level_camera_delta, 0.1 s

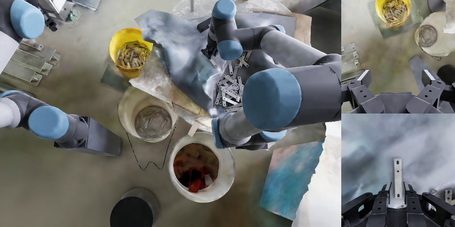R 202 951 507, 5 100 -5, 85 -1 53, 20. L -424 703 499, 0 100 5, 75 3 -66, 85. Camera 1033, 1 97 23, 100 -1 0

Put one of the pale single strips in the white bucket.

R499505499499500500501
